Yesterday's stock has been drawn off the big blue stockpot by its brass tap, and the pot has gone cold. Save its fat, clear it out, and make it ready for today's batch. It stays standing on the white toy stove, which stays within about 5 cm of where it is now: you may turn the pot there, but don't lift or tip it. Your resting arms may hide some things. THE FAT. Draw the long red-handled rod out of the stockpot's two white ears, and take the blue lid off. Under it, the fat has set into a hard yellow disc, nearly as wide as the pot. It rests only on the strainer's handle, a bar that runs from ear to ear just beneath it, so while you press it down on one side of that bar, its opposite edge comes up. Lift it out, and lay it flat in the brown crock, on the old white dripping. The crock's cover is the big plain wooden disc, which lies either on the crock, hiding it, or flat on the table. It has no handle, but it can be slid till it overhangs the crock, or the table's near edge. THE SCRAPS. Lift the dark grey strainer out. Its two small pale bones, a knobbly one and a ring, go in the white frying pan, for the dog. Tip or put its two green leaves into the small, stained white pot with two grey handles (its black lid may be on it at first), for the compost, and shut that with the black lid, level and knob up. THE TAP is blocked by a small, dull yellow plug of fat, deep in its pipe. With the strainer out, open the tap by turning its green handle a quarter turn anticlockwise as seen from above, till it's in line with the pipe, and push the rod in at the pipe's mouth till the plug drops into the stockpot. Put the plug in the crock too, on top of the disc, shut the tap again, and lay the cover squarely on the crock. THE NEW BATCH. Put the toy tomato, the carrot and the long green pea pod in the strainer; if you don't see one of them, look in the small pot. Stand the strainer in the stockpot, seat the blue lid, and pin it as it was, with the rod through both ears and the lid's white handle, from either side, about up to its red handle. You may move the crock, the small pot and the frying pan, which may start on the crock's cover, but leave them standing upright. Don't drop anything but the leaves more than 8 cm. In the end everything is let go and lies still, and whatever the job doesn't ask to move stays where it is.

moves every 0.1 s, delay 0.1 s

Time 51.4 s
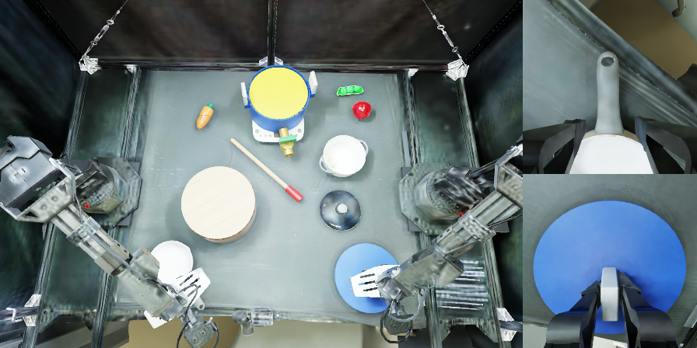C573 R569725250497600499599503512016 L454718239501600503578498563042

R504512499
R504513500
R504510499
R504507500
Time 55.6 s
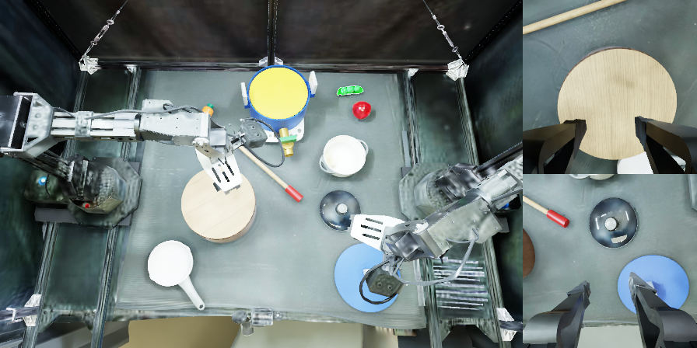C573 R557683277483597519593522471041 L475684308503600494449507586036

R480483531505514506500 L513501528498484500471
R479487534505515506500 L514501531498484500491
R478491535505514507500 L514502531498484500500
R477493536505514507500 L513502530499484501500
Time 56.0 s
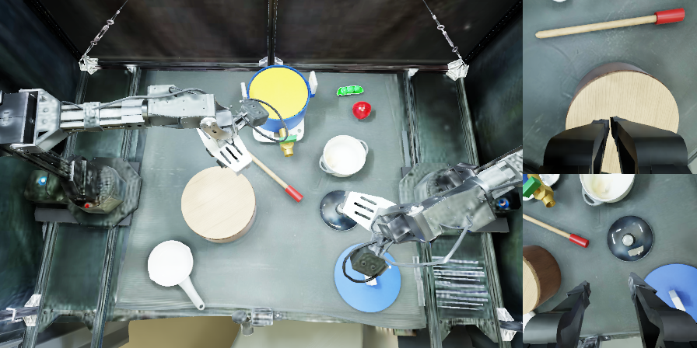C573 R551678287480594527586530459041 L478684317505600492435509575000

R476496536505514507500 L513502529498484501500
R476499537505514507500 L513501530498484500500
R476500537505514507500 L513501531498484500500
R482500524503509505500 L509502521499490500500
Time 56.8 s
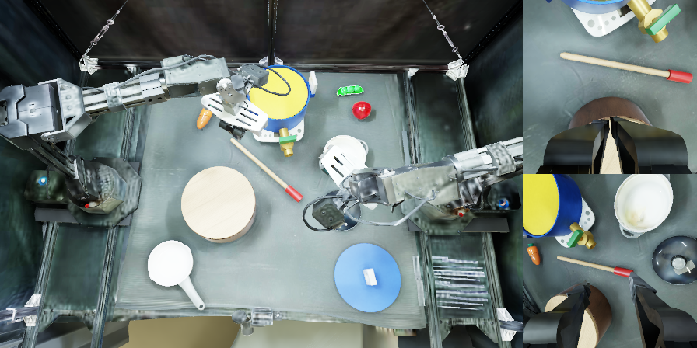C573 R540677310477588542566546440041 L484684335508599491414511549000

R483500526504509505500 L508502521499490500500
R480499530505510506500 L510503524498487500500
R476499538506513507500 L512504529498485500500
R482500527504509504500 L508502522499489500500
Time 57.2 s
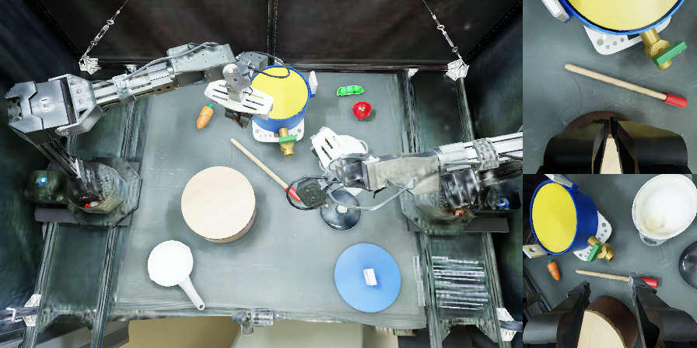C573 R534677320477584549555552435041 L486685342509599491408512536000

R482500526504509505500 L509503521499489500500
R479500530505510506500 L511505523499488500500
R477499538506513507500 L512507529498485500500
R483499528504509505500 L507505522499489500500
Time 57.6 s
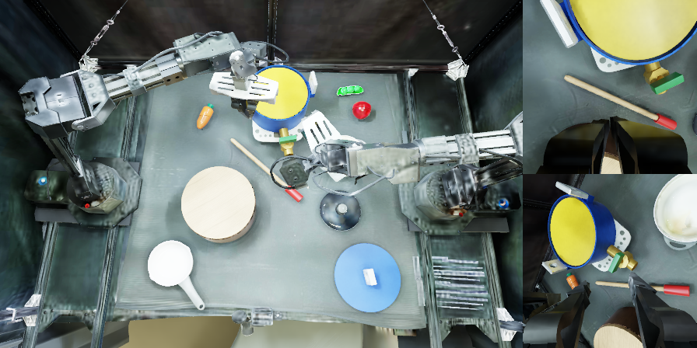C573 R529677330479580556544559432041 L489686350510599491403512522000

R483499527505509505500 L507505522499489500500
R480499531506510506500 L510505524499488499500
R477500538506513507500 L512507528498485499500
R483499528504509505500 L508505521499490499500
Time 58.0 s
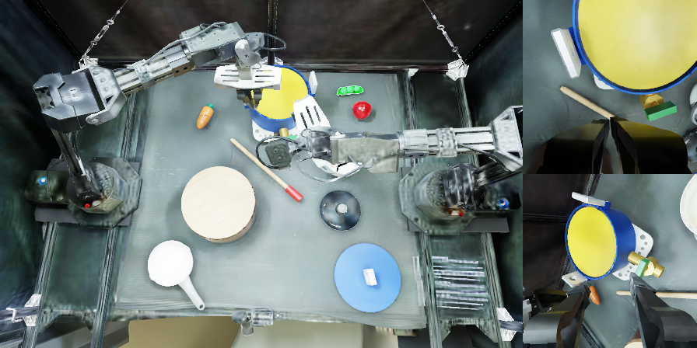C573 R523678340481576562532565431041 L491688357512599491401513508000

R483501527505509506500 L508506523499489499500
R480503531506511507500 L511507527499486499500
R480503533507512507500 L512508528498485499500
R486510525506511506500 L511508535498483499500
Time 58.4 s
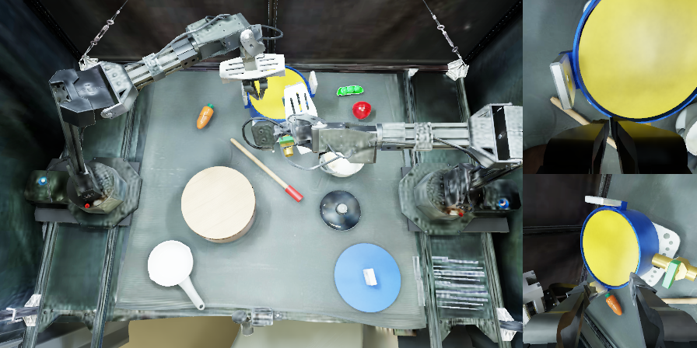C573 R518679349485571569519570431041 L494691364514599491401513492000

R490515515506509506500 L513509538498481499500
R493513508504506504500 L510507529499486500500
R496508504503503502500 L510507530499485499500
R498504502 L513507533498483499500
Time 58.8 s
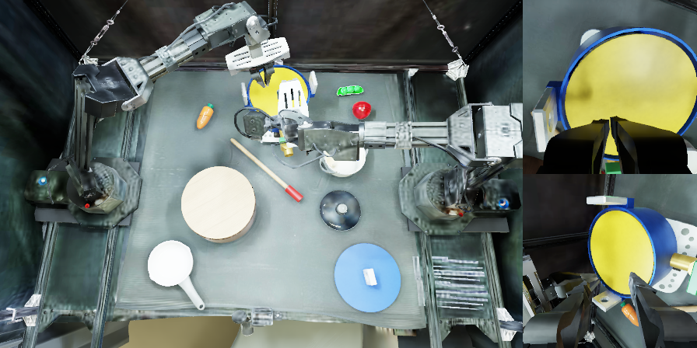C573 R515683355488567574508574434041 L497694375516598492405513472000

R498502501 L511507528498486499500
R498503500 L506513524499488499500
R498503500 L506517520499490499500
R498502500 L507518516499492499500
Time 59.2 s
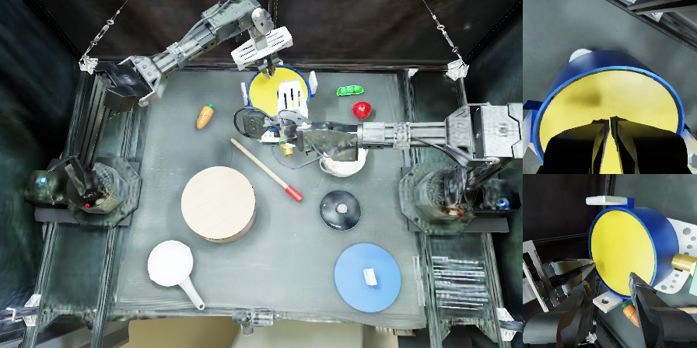C573 R515683355488566574507575434041 L500699383518598493411513457000

L504511511500495499500
L502509507501497499500
L501510504
L500512501
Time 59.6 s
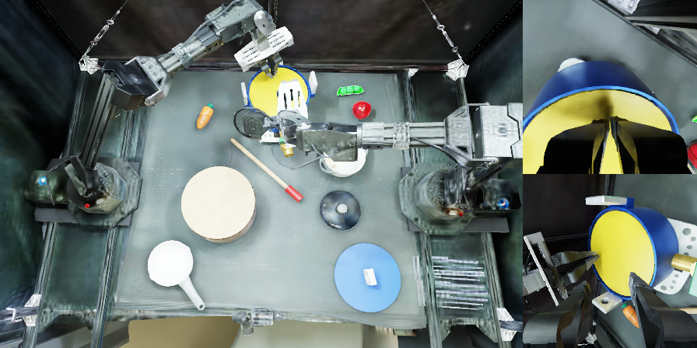C573 R515683355488566574507575434041 L502703386519598494413514452000

L498511501
L498509500
L499508501
L499508501
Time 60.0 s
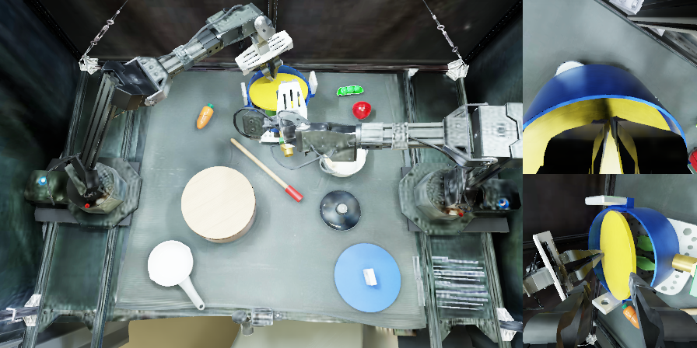C573 R515684355489566575507575435041 L502707386520598494414514452000

L499509501
L498510500
L498507499
L498505499
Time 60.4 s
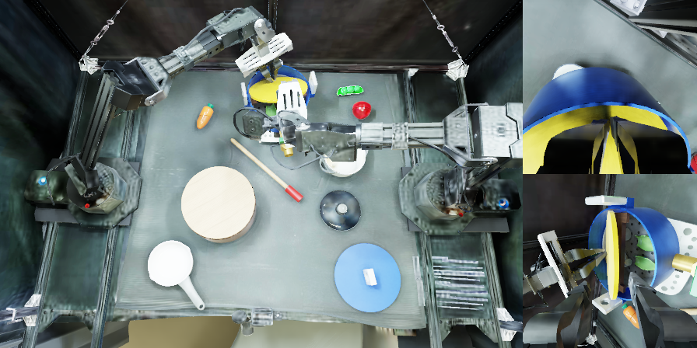C573 R515684355489566575507575435041 L502709387520598494414514451000

L499502499
hold
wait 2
R498506506
R497514513499499499500
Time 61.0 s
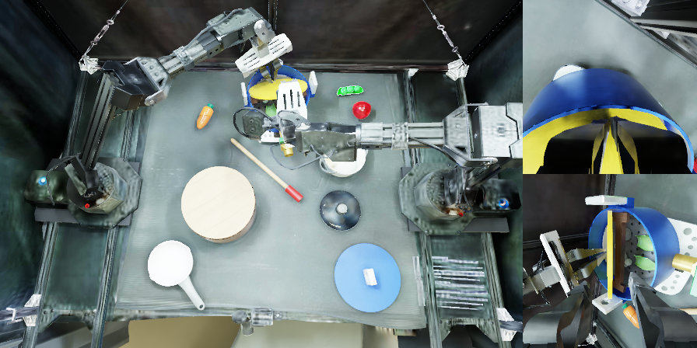C573 R515684355488566575507575435041 L502710387520598494414514451000

R498518518
R501518522
R502516521
R502515519
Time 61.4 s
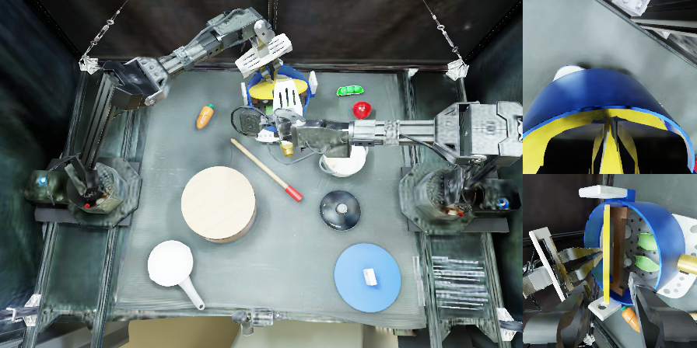C573 R512689359487566574508575434041 L502710387520598494414514451000

R503512516
R503510514
R504507510
R505504507
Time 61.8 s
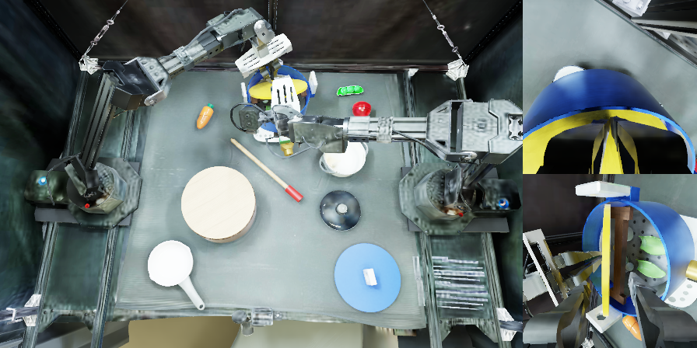C573 R512692363487566574508575434041 L501710387519598494414514451000

R505502505499501500460
R505502505499501500460
R505502505500501500473
R506502504499502499493
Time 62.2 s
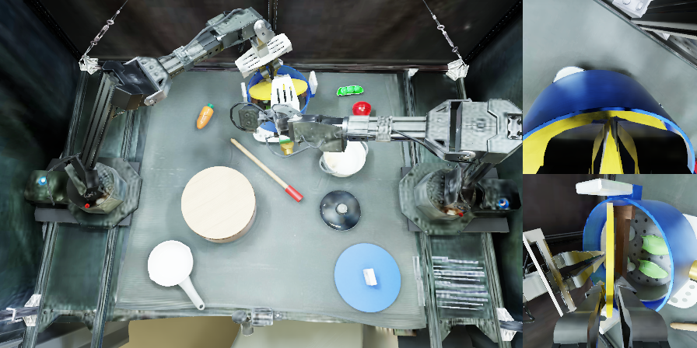C573 R511692364486566574508575435007 L501710387520598494414514451000

R507503504499502499494
R507503504499502499494
R506503504499501499494
R507504504
R507503504
R507503504
R507503504
R507503504
R506503503
R506503503 L500486503
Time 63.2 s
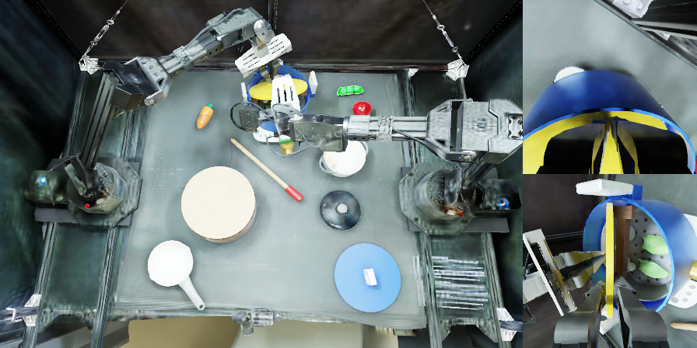C573 R511692364486566574508575434007 L501710387519598494414514451000

R505503503 L499472505
R504503503 L497461510
R505502503 L493458514
R505503503 L493467513
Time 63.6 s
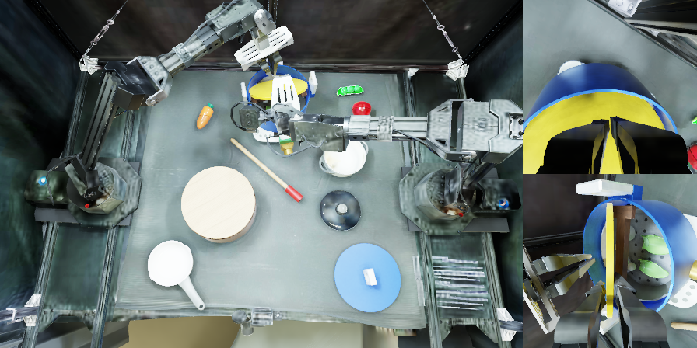C573 R511692364486566574508575434007 L501701387519598493413513453000

R505497501 L486468508500502498540
R505490498 L482466501499505497540
R505488497 L482464499500506497540
R504483497 L481464488500509495533
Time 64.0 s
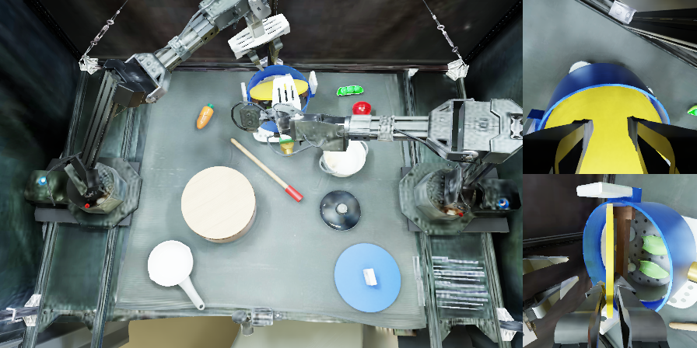C573 R512692364486567573509574434007 L498693388518598491411513457036

R504478495 L480469478500513494520
R502477494 L483473478500512494508
R502467492 L489481488500506496500
R500459490 L494489496500501497500
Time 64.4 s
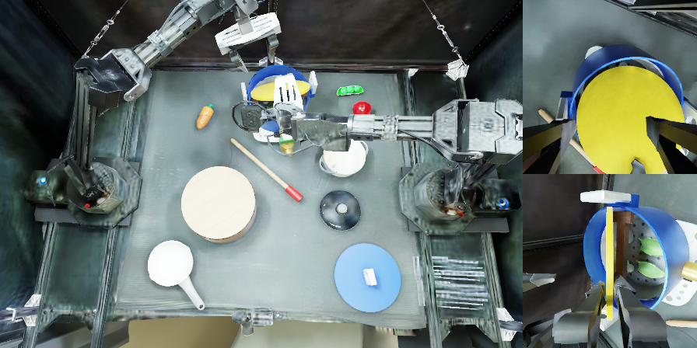C573 R514689362489568572509573432007 L492685382521597486406516470062

R500451487 L497492501
R499448483502500503494 L498491502
R498454483502499503494 L498491503
R497461476503497503494 L498491503
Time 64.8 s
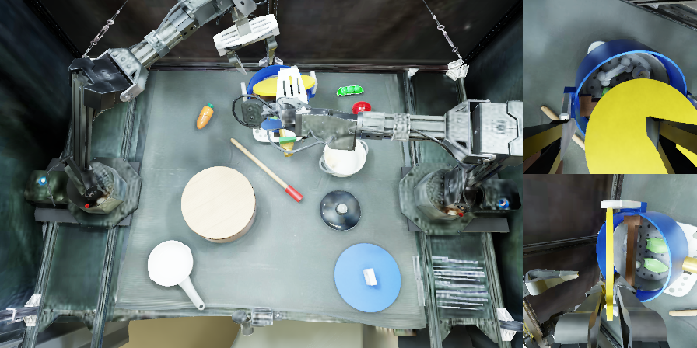C573 R516677358491568573509573433007 L492685381521597485406516471062

R497463469504496504494 L498491503
R496467468505495504494 L498491503
R495477464506494505494 L492487492501505497500
R495488461507494505494 L487484483501510495500
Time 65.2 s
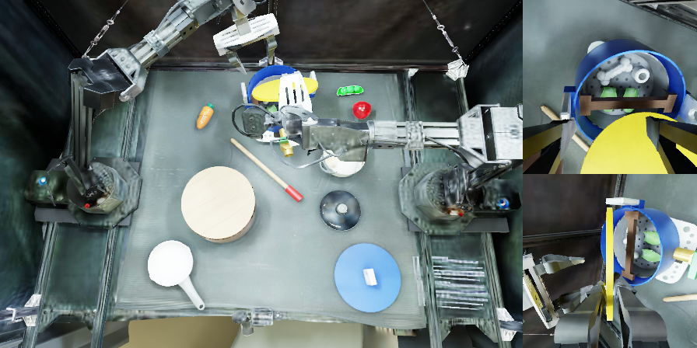C573 R515669350487566574510575435007 L491684380521597485406517472062

R496496457508492505494 L484483475500512495500
R497497469506494503494 L489490482499508497500
R497497470507494503494 L489492480499509497500
R498498468508494504494 L486494475499511496500
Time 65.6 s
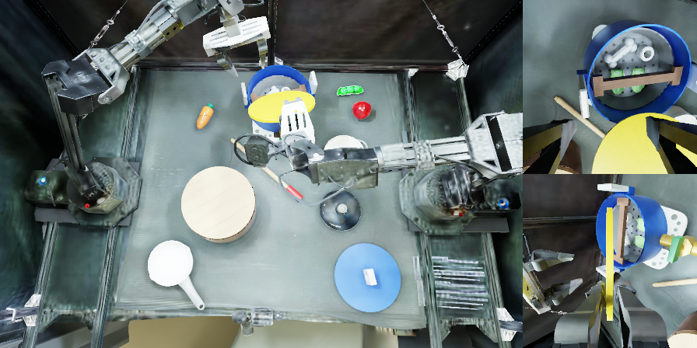C573 R514670338480560577512580441007 L487680374524595482404521484062

R497499459508492505494 L484491470499513495500
R496497468506493504494 L490494479499508497500
R497497469506494503494 L490497476499509497500
R498499468507495504494 L487499470499512495500
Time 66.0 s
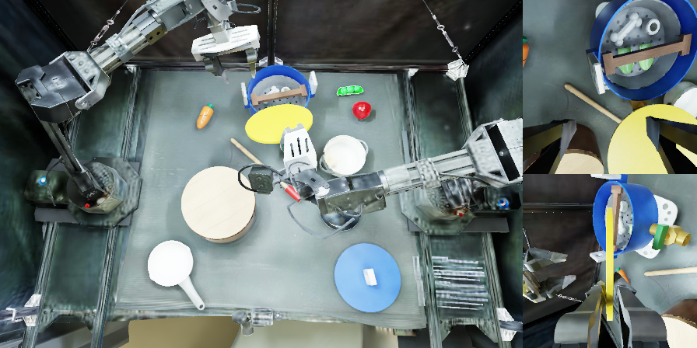C573 R513672327473555579513584447007 L482677367526594478403526496062

R498501460509493504494 L484498465499513494500
R496501467507493503494 L490499475499509496500
R496503468507494502494 L489501475499509496500
R496503466508494503494 L487504469499511496500
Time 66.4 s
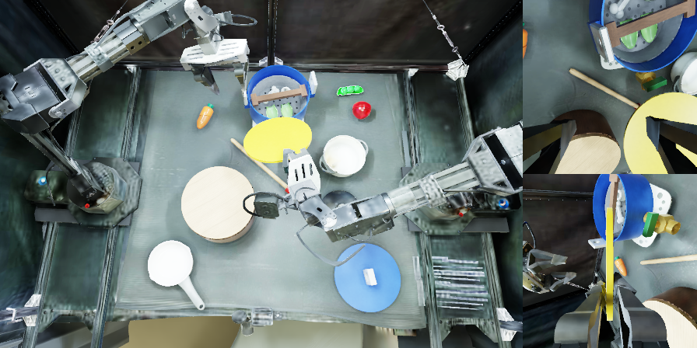C573 R513673317467548581513587453007 L477676357528592475405531509062

R497506459509493503494 L483504463499513495500
R497503467507494502494 L489503474499509496500
R497502469506494502494 L489508475499509496500
R496503469507494503494 L487513470499511495500
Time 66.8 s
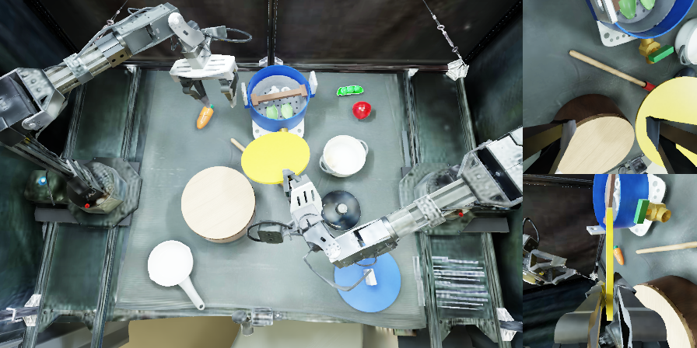C573 R512676306461542582514591460007 L472676348531591471410537521062

R496504463508494504494 L484515464499513495500
R497502465507494503494 L485521465499513495500
R497500473505495503494 L486526468499512494500
R497498479504496503494 L486530469500511494500
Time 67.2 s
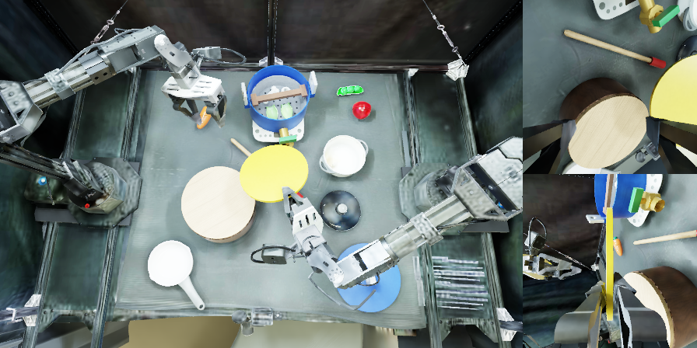C573 R512679297456536582515593467007 L467680337532589467417544535062

R497496485503497503494 L491523477499508497500
R497494488502498503494 L492526479499508497500
R496493491502498503494 L490531478500509496500
R496492493502499504494 L489535475500509495500
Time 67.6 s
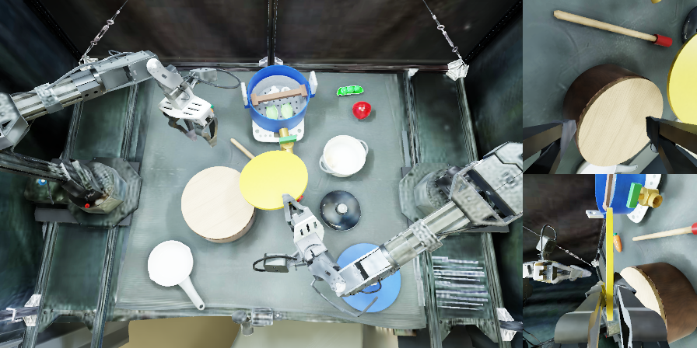C573 R512680294454535582516594469007 L463688329534587464425548545062

R497493493501499503494 L492527481499506497500
R497493493501499503494 L493525482499506498500
R497493493501498503494 L492525482500506498500
R497493493501498503494 L493526482499507498500
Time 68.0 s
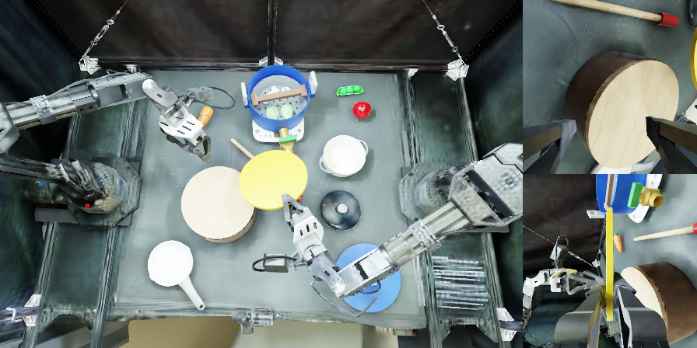C573 R512680294455534582515594469007 L460696322536585462432552552062

R497493493501498503494 L494523484499506498500
R497493493501498503494 L495520487499504499500
R498493493501499503494 L497514491
R497494493501498503494 L497512492498502501500
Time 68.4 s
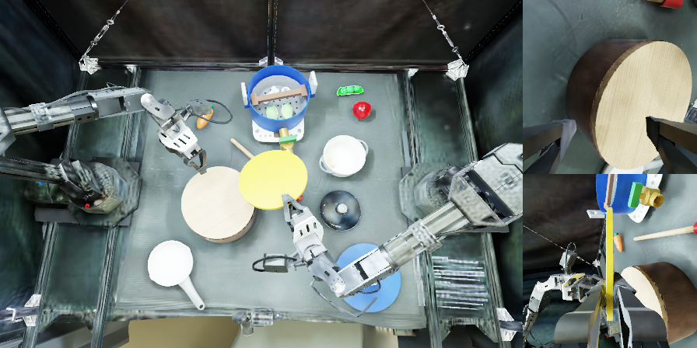C573 R512680294454534582515594470007 L458701318537584461438554557062

R498494493501498503494 L497512493498502500500
R498493493501498503494 L497512492499503500500
R498493493501498502494 L498512492
R498494493 L497513492499503501500
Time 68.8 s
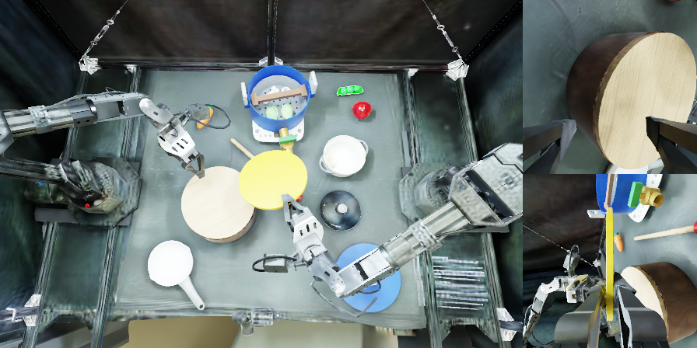C573 R512680294454534582515594469007 L457703316538584461440555559062

R498494494 L497513492498503501500
R498493494 L498511494
R498493494 L499508495
R498493493501498502494 L499507496
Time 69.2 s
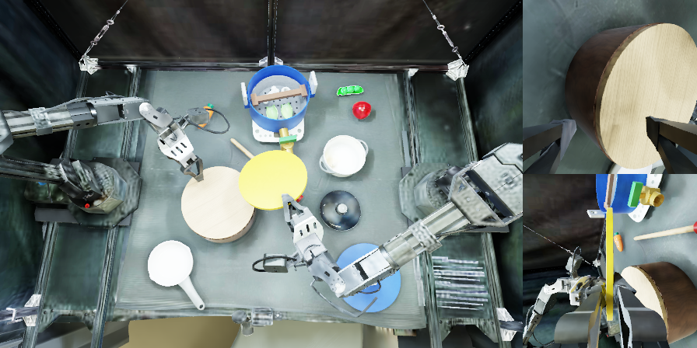C573 R512680294454534582515594469007 L456705314538583460443555560062

R498494494 L499507497
R498494494 L499507497
R498494495 L500507498
R498495496 L500507497
R498494496 L500507497
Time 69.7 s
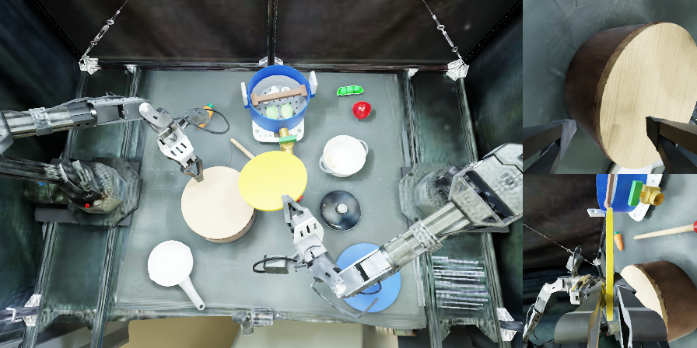C573 R511679293454534582515594470007 L456705314538583460443555560062

R499495496 L500506497
R499497497 L499507497
R499497499 L499507498
R499497498 L499507497498500502500
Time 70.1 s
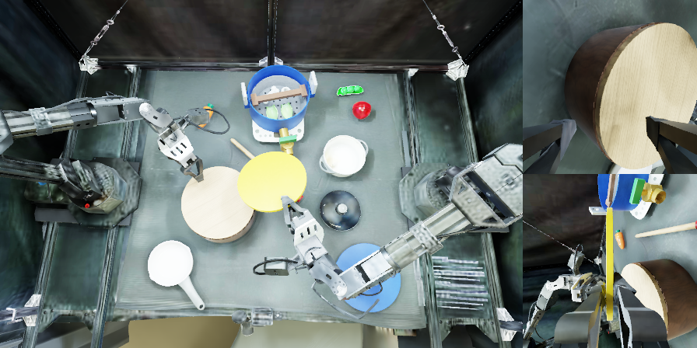C573 R511679293453533582514594470007 L456705314538583460443555560062

R499497499 L499507497498500502500
R499497499 L499507498498500503500
R499498499 L500506498498501503500
R499498499 L500505498
R499498499 L500506498
R499498499 L501506498
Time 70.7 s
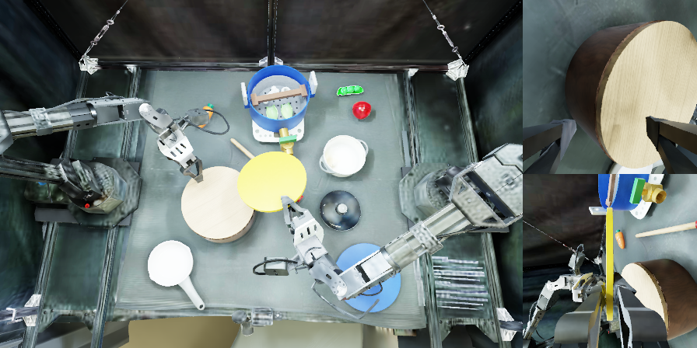C573 R511679293453533582514594470007 L456705314538583460443555560062

R499497499 L501505499
R499498499 L501505498
L501506498
L501505498
L501505498
L501505499
L501505499
L501506498
L501505498
L501511494
L502516491
L501521491
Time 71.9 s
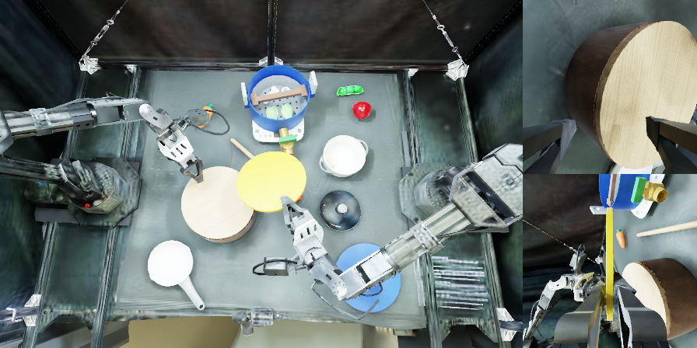C573 R511678293452532582514595471007 L456706314538583460443555561062

L500523493498500502500
L500522496498500503500
L499520497498500503500
L498520497498500503500
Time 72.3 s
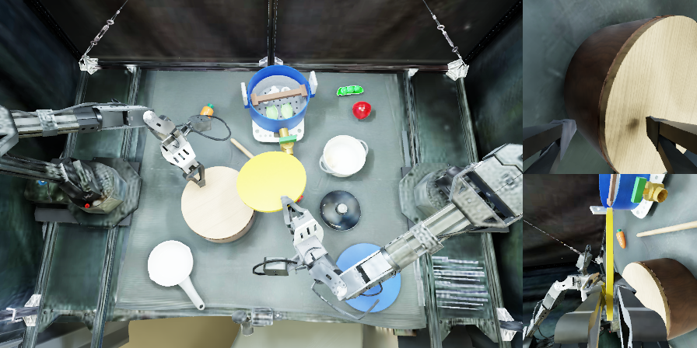C573 R511678293452532582514595471007 L457711312539583460443555561062

L498520497498500503500
L497518497498500504500
L496516497498500505500
L490516502498500506500
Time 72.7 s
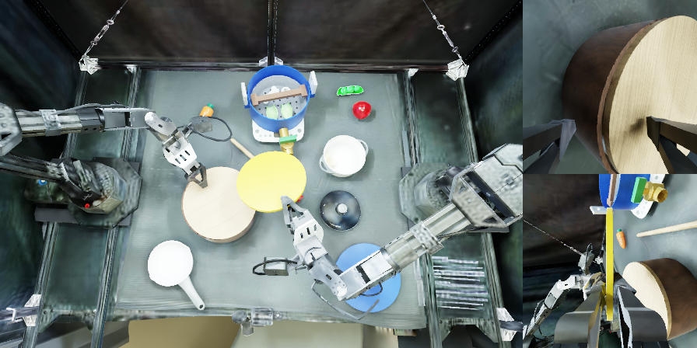C573 R511678293452532582514595471007 L458712312541582460445557561063

L485516507498500505500
L481516511498500505500
L478516514498500506500
L477516515499500506500
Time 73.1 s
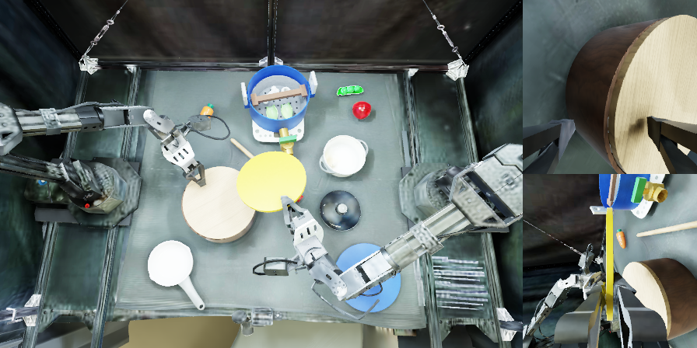C573 R511678293452532582514595471007 L457712314541581459446558561064

L476516516499499506500
L476516516499499506500
L476515516499499506500
L476516516499499506500
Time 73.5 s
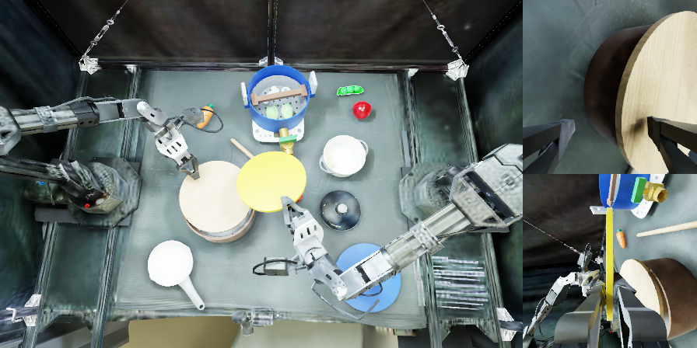C573 R511678293452532582514595471007 L452712318541581459446558561064

L476516516498499507500
L481516511498499506500
L485515506498500506500
L489505503498500505500
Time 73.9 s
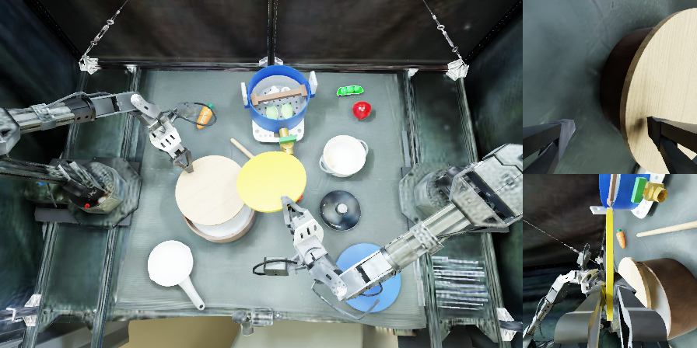C573 R511678293452532582514595471007 L448712323541582460445557560064

L492496500497500504500
L496494497491500497500
L501496497487501491500
L503499497482499488500
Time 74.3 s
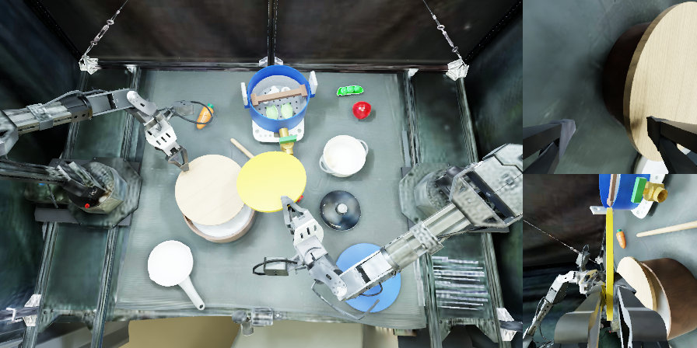C573 R511678293452532582514595471007 L446710323541580456447560560063

L503502494480499487500
L504503493479499487500
L504502493479498487500
L504501493479499486500
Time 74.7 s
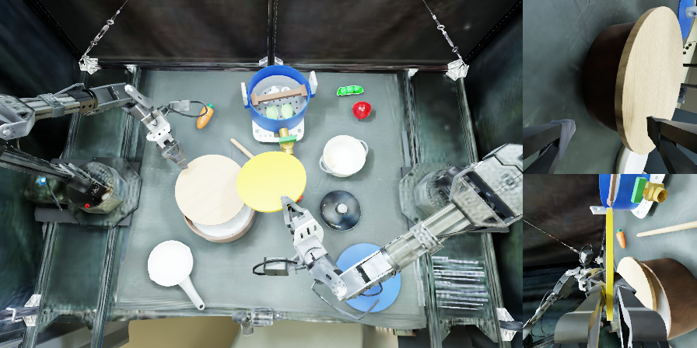C573 R511678293452532582514595471007 L448710321553562442459578547063

L504500492478499486500
L504500493478499486500
L504500493479499486500
L503499494479499486500
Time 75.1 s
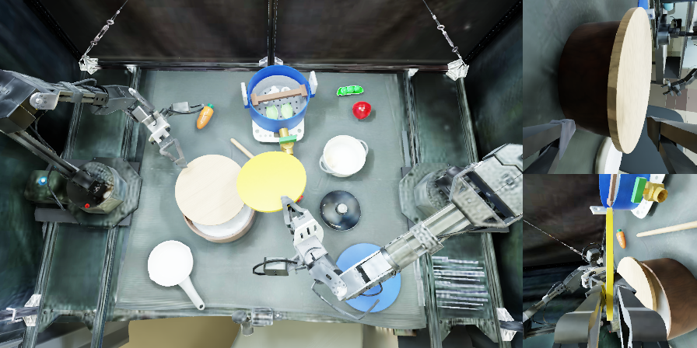C573 R511678293452532582514595471007 L450709319562538431475592529063

L503499494480499486500
L502499495483499488500
L502499496485499491500
L501500499490499495500
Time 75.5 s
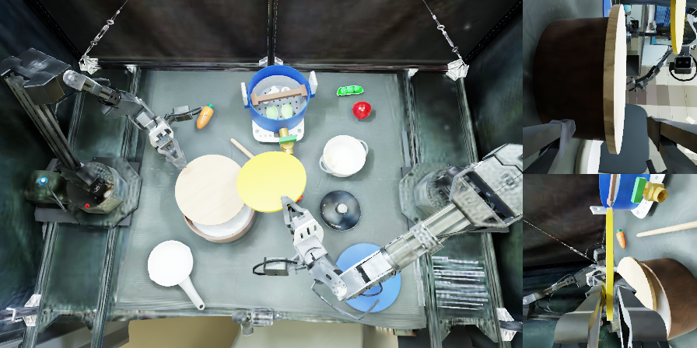C573 R511678293452532582514595471007 L451708316566515426491599512063

L501501500494499498500
L500501500496499500500
L500501500497499500500
L500501500497499500500
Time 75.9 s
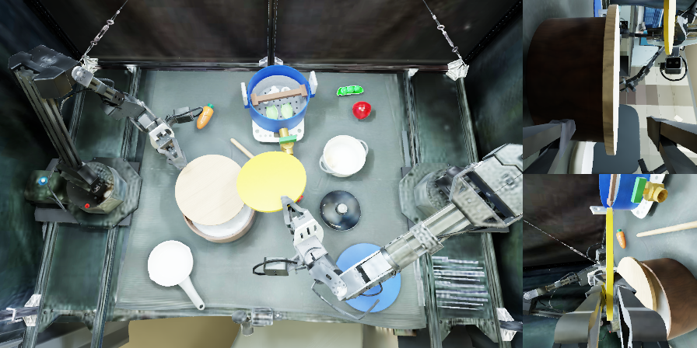C573 R511678293452532582514595471007 L451707316566510426493599508063

L503502500497499500500
L507503500497500500500
L509504499496500500500
L510505498496500500500
L506504498496500501500
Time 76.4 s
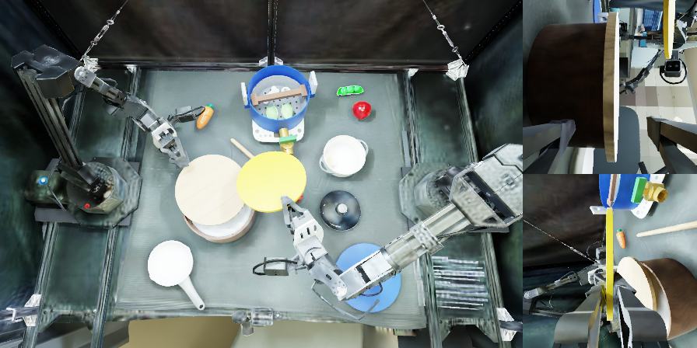C573 R511678293452532582514595471007 L454708317567510426494600507063

L503504498497500501500
L501503498497500501460
L501503498497500501460
L501502498496500501460
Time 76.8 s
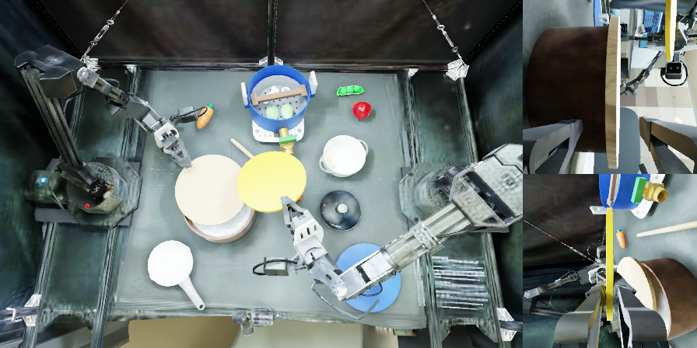C573 R511678293452532582514595471007 L455708317567510426494600508040

L500502498497500500469
L500502497496500501481
L500504498497500501491
L500504497497500501491
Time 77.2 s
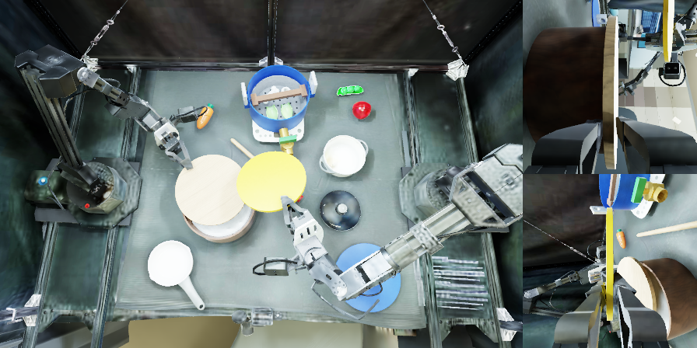C573 R511678293452532582514595471007 L455707317567509426495600507010

L500504498497500501491
L500504498497500501491
L500504498497500501491
L500504498497500501491
L500504498497500501491
L500504498
L500504498
L500504498
L500504498
L499497498
L499490499
L493485511
